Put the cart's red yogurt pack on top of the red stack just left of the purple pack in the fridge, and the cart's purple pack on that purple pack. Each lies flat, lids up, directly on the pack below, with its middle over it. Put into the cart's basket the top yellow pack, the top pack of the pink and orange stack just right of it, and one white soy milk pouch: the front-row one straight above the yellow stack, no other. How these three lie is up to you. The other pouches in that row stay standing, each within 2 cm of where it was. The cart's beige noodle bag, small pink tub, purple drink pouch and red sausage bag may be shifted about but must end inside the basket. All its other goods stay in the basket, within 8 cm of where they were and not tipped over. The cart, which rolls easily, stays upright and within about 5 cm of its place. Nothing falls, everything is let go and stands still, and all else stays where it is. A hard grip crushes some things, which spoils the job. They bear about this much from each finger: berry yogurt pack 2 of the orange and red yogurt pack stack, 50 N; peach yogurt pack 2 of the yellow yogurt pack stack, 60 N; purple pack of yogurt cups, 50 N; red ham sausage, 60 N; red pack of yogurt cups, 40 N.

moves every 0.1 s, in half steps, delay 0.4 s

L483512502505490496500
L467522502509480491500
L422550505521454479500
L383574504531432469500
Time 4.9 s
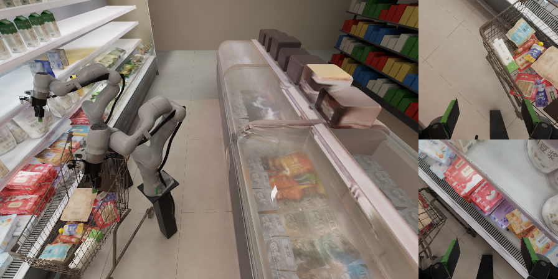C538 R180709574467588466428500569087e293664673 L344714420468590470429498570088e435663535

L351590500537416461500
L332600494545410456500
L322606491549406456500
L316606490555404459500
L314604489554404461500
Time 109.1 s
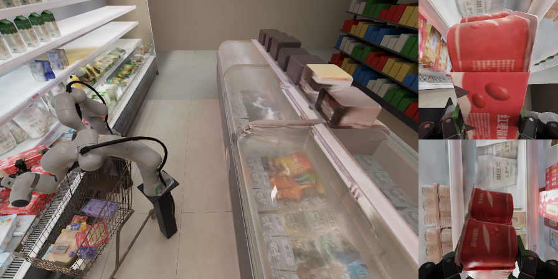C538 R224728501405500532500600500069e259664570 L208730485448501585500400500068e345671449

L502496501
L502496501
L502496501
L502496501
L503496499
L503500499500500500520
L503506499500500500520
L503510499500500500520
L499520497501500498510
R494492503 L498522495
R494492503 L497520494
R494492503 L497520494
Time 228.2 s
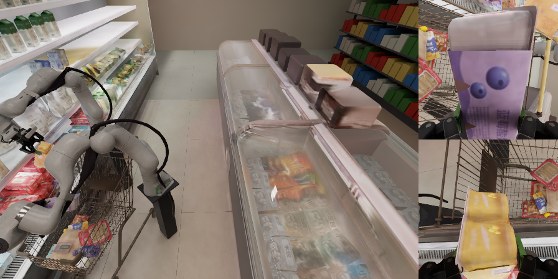C538 R239717499547587512496515401067e240643605 L287737408476555580493417555066e355660452

R662456448495510493490
R646472451496508491490
R604512461500506488490
R566548468501502489490
R534578475502502488490
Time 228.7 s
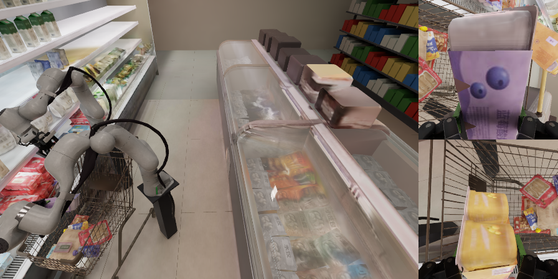C538 R270717489545589506489512401067e246642604 L287737408476555580493417555066e355660452

R521594479503500490490
R517598482503498490490
R519596483500494491490
R519594483499494493490e489528446
R518592480499492493490e488532443
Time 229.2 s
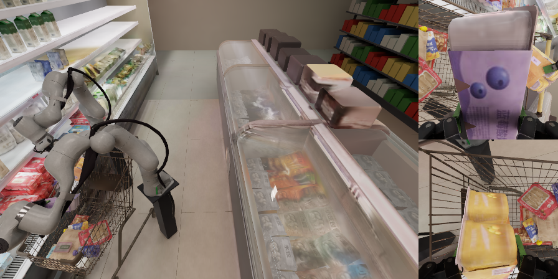C538 R284733485546589504484512402067e247644598 L287737408476555580493417555066e355660452

R511594481498492495490
R506596481498492495490
R500600479497494496490
R496604479497494496490
R493606480499494497490
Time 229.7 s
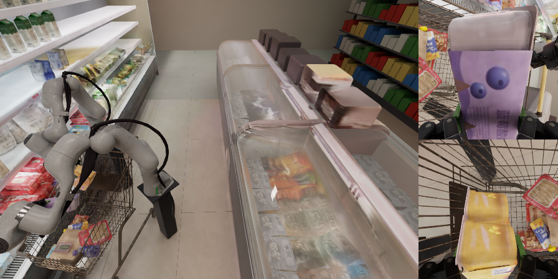C538 R284760485547588505484515402067e243650589 L287737408476555580493417555066e355660452

R496608479499492497490
R496606477499492497490
R497604476497492496490
R501578473497494496490
R505550471498494495490
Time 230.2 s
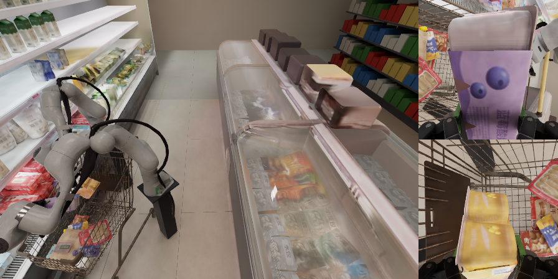C538 R281787486545589506484515402067e239658578 L287737408476555580493417555066e355660452

R509512466498494495490
R512484461498494495490
R512468466498494495490
R511464467498494495490
R512464470498494495490
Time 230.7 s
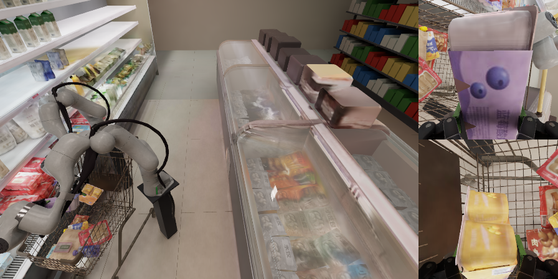C538 R279808488544589506484514402067e236668569 L287737408476555580493417555066e355660452

R512466470498494495490
R513468477500494496490
R511476488503496495490
R510486499
R506496506
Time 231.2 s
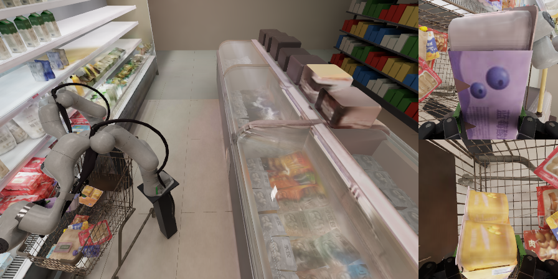C538 R279807486544589505484513402067e236669568 L287737408476555580493417555066e355660452

R503500506
R502502505
R501502503
hold
hold
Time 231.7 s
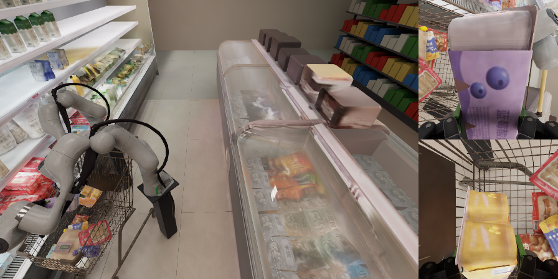C538 R280804483546589507487514402067e236669567 L287737408476555580493417555066e355660452

R508510502
R517522502
R532542500499502497490
R543558496
R552568492497502496490
R557572488
R560568483497502501490
R561564481498504503490
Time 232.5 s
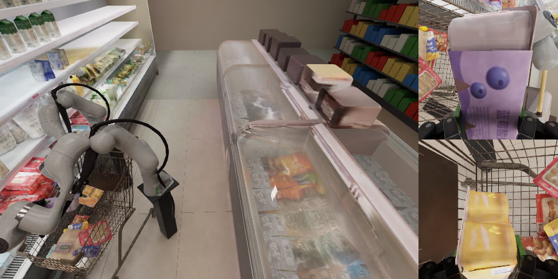C538 R283807485547588508488515402067e237671566 L287737408476555580493417555066e355660452

R561564486499502506490
R555570487499504511490
R550582489498504512490
R543592488499504513490
R535600490498504515490
